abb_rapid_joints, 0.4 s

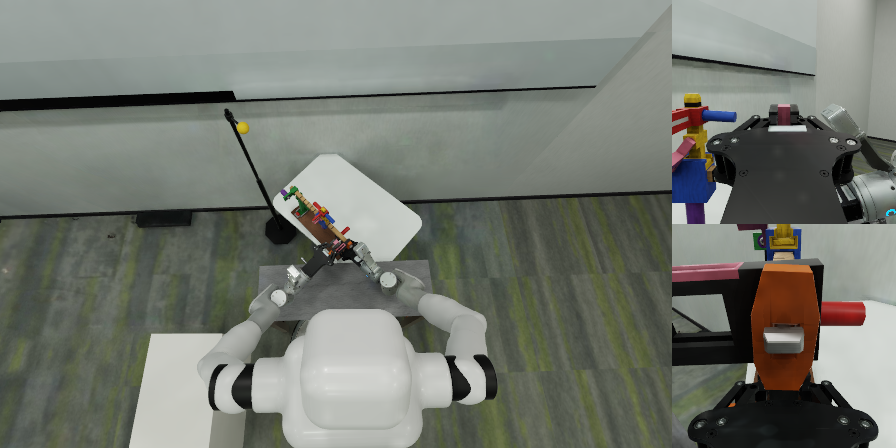R joints 28 21 -78 -56 42 -27 -5, 474 1 94, 73 64 -25, 66 -75 0, 24. L joints -9 27 51 -66 -34 -56 -18, 413 27 260, 62 -72 29, -76 -65 0, 11. Camera 37 14 1368, 38 0 -93, -4 -100 -2
T_ROB_R: MoveAbsJ [28.0,21.3,-77.9,-56.2,42.2,-26.7,-4.8], vmax, fine, tool0;
T_ROB_R: g_MoveTo 24.0;
T_ROB_L: MoveAbsJ [-8.8,27.0,50.8,-66.3,-34.4,-55.6,-18.5], vmax, fine, tool0;
T_ROB_L: g_MoveTo 11.2;

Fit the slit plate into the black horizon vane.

T_ROB_R: g_MoveTo 0.0;
T_ROB_L: MoveAbsJ [-9.3,24.2,50.4,-63.0,-33.1,-56.4,-18.5], vmax, fine, tool0;
T_ROB_L: g_MoveTo 0.0;
